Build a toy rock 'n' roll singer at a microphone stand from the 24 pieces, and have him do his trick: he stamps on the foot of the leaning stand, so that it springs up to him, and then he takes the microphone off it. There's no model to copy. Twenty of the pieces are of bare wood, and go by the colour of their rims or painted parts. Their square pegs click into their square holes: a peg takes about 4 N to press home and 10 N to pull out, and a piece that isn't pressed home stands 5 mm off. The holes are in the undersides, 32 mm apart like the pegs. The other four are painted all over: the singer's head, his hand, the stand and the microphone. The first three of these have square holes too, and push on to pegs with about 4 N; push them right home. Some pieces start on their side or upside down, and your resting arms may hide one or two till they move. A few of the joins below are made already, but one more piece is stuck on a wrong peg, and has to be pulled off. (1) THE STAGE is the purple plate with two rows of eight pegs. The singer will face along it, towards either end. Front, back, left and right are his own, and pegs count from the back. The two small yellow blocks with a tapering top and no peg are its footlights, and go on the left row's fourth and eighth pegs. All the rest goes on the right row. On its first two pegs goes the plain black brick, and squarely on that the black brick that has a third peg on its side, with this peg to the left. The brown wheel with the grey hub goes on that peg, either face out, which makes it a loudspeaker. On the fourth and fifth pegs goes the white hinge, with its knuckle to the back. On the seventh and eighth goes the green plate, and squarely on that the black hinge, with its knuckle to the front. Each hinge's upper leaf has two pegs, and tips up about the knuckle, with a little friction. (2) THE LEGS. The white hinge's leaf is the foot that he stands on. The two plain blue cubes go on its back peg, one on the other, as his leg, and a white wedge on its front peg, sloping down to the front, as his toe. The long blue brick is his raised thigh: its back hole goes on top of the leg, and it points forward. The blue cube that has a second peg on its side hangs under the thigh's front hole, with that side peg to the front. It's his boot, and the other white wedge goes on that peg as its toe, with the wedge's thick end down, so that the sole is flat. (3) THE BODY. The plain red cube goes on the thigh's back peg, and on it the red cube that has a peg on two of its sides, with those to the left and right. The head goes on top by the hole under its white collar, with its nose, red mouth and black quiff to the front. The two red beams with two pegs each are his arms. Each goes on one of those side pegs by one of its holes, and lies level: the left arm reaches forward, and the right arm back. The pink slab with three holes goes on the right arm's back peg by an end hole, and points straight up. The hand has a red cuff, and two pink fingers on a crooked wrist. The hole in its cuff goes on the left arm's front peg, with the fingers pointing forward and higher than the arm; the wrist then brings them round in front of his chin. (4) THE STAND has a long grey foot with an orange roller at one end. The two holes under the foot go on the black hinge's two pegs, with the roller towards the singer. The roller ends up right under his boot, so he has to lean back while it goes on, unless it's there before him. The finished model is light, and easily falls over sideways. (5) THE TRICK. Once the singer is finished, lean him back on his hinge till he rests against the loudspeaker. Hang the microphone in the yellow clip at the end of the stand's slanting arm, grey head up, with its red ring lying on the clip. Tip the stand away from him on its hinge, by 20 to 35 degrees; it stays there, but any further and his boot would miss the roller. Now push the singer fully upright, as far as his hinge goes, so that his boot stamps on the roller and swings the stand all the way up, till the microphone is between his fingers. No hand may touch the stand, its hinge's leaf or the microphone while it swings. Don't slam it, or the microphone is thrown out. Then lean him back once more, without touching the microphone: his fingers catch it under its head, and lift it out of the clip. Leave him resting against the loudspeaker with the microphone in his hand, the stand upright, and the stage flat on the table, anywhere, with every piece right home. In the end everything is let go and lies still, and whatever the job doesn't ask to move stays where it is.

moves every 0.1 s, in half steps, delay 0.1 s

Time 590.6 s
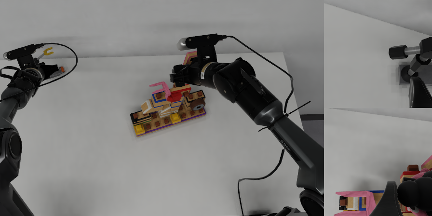C565 R524652350466575556593519532063 L400692377472571565592502538020

R535480518501498528500
R537482518503500528500
R535492518499500526500
R535504516495498524500
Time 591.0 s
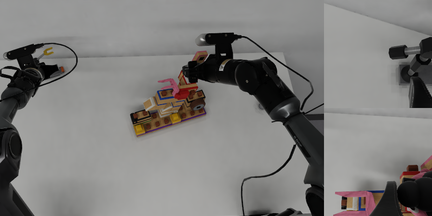C565 R531653352456573553590532530063 L400692377472571565592502538020

R533502516495498524500
R531504516495498524500
R527502513497498524500
R527502513497498522500
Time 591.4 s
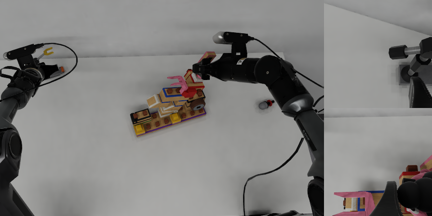C565 R537656355447569549585544529063 L400692377472571565592502538020

R523500511499498520500
R521498511499498520500
R517496511499498518500
R514496509499498516500
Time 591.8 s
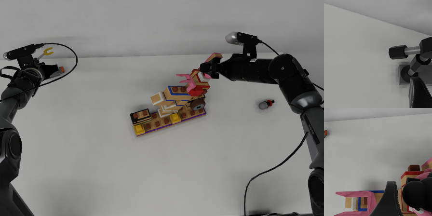C565 R542658356441565547580553527063 L400692377472571565592502538020

R508492506501500512500
R506490506504500510500
R506492506502500510500
R508492506502498510500
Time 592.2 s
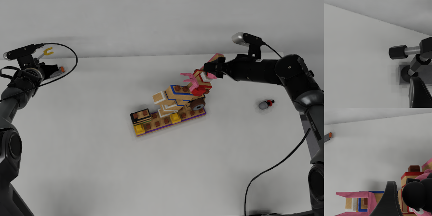C565 R544660358438563547578557526063 L400692377472571565592502538020

R508492506501500512500
R504490504502500510500
R500486504504500506500
R498488502
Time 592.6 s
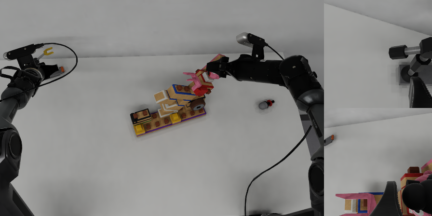C565 R546661358436561546576560526063 L400692377472571565592502538020

R498492500502498500500
R498492502
R498490502
R498488502
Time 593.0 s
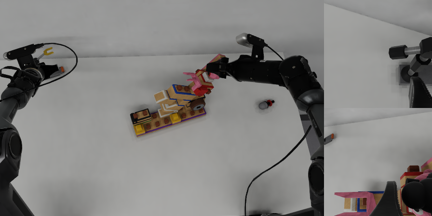C565 R546661358436562546576560526063 L400692377472571565592502538020

R498486502
R498486502
R498486502
R498486502
R498486504
R498486504
R498488504
R498490502
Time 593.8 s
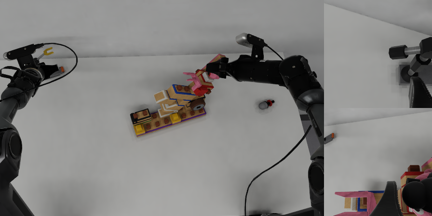C565 R546661358436562546576560526063 L400692377472571565592502538020

R498490502
R498490502
R498490502
R498490502
R498490502
R498492502
R500492502
R500492502
R500492502
R498492502
R498492502
R498494502
R500494500
R500494502
R500494502
R498494500
R498494500
R498496500
R500496500
R500496500
R498496500
R498496500502500502514 L497512518502500498500
R500496500502500502514 L494522534504502498500
R500496500502500500507 L495520530
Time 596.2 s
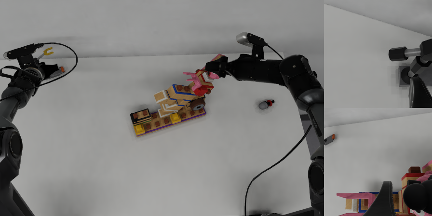C565 R545660358435561546575560526076 L399694379472571565592502538020

R508486492 L495518526
R517478487 L497516526
R521474485504500498500 L497514526
R521478487 L497514522
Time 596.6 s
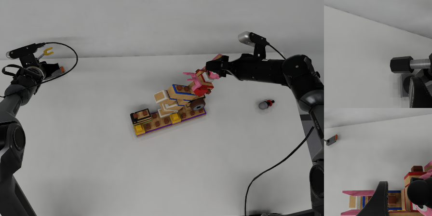C565 R547657357435560546575560527076 L398698383472571565592501538020

R516486491 L497508516
R516494491 L499500512
R518498491498500498500 L502496508
R519498489 L502494506
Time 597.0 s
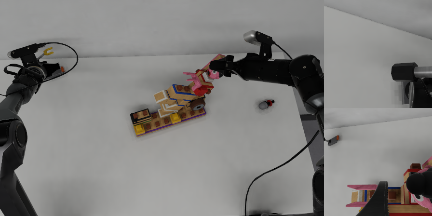C565 R549655355435560547575560527076 L397700384472571565592501538020

R519500487496500498500 L502496506
R514500491 L504496506
R510502494 L502496504
R508502498 L500498502500500500500
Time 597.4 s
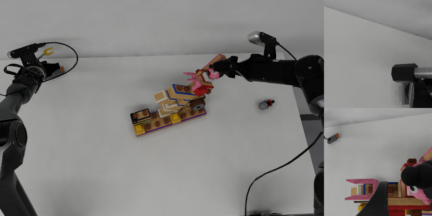C565 R550655354435561546575560527076 L397700384472571565592501538020

R506502498
R506502500
R506502500
R506502500
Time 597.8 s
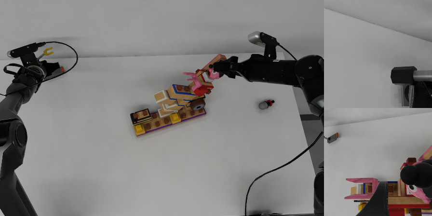C565 R550655354435561546575560527076 L397699384472571565592501538020

R506502500
R506502500
R506502500
R504502498
hold
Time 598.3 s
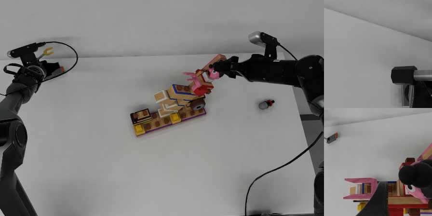C565 R551655354436561546576560526076 L397700384472571565592501538020

hold
hold
L500500500500500500486
L500500500500500500486
L500500500500500500493
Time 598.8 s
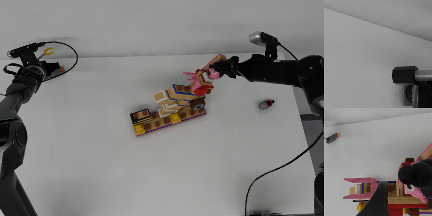C565 R551655354436561546576560527076 L397700384472571565592501538015

L500500500500500500492
L500498500500500500492
hold
hold
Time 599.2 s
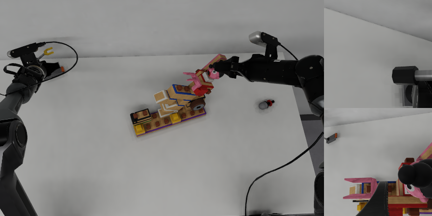C565 R551655354436561546576560527076 L397700384472571565592501538015

hold
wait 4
R512492491500498498500 L500476500502500500490
R525486481500496494500 L500454502504500502490
R538496468501488480500 L510434502
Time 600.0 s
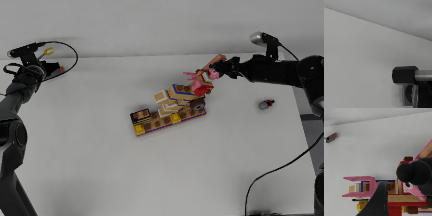C565 R553654353436562546576559526076 L397699384472572564592501538015

R544508460504480468500 L522418505506504500490
R538522468504476466496 L550436498502506498490
R527528477504476468500 L578460494498506496490
R519530485501476472500 L591478490494506496490
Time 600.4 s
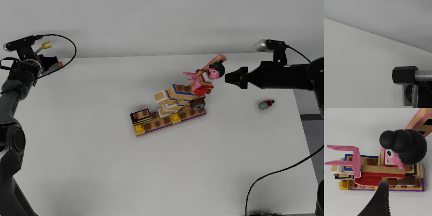C565 R559658346443572539581546536073 L402690384473572565593501537015

R519530489501478474500 L593486486494504496490
R516530491501478474500 L589486482494504498490
R516532493501478474500 L587484480496504498490
R516532495501478474495 L585484478496504498490
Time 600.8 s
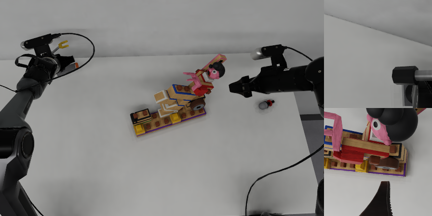C565 R563663344450580533583533545073 L418688382477575562594501534015

R514532495501476474495 L585484474496502498490
R514530495499476474500 L583484474496502498490
R516532495499476474500 L582484470
R516534497499478474500 L580484466496502500490
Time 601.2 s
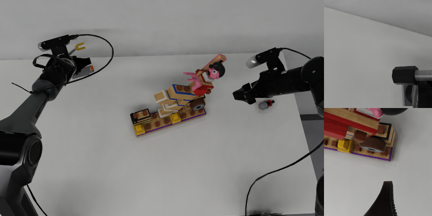C565 R566668342459587528581521555068 L432687378479577560594500533015

R516534499501478476500 L578484466
R516532499501476476500 L578482462
R516532497499476476500 L576482460498502500490
R516532499499476476500 L574482458
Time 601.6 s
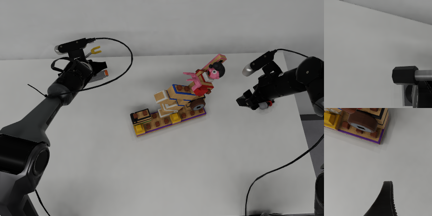C565 R570672340468592523576511565068 L445685372480579558595501532015

R518532499499476476494 L572480455
R518530501499476476494 L570480451500500502490
R516530501499476478500 L568480451
R516530503499476478500 L565478447502498504490
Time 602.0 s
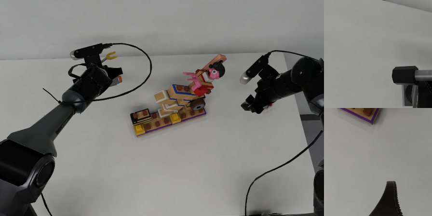C565 R573676339477596519567502574063 L458682365480579557595502530015

R516530505499474478500 L563476445
R516528505499474478500 L561476443504498504490
R516526505499474478500 L559474441506498504490
R516526505499476478500 L555472439508498504490
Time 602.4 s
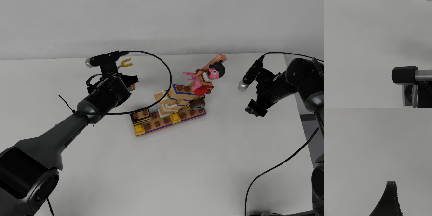C565 R577679339486598515556495582063 L470679356479579558595502530015

R516526507499476478500 L551472438510498502490
R516526507497474478494 L549470438512498503490
R516524507497474478494 L547468436512496503490
R514524509497474478500 L545468434514496503490
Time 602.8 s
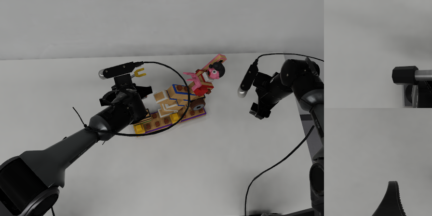C565 R580683339496599513544490589058 L480675345479576561595502531015

R517524511499468476500 L537492440514496501490
R519524513497464472500 L531514445514498501490
R521526515497462470500 L514530469512496501490
R521526517495460470500 L498532490508496500490
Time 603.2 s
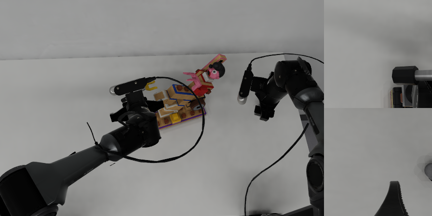C565 R584685339508599512526487596058 L486677336478572565595501532015

R519526519495460470500 L494520504506498500490
R517526519495458470500 L498512506
R515526521495458472500 L502506504
R513526523493458472500 L502504504
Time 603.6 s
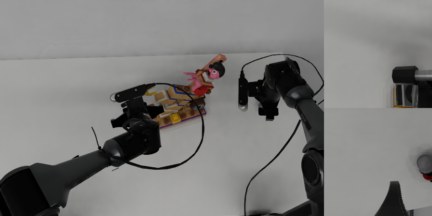C565 R588689342522597512502487599058 L485679336477572566594500533015

R513528525493458472500 L500504504
R511528525493458472500 L500504504
R509530526493456472500 L500504504
R509532528493456474500 L500504504
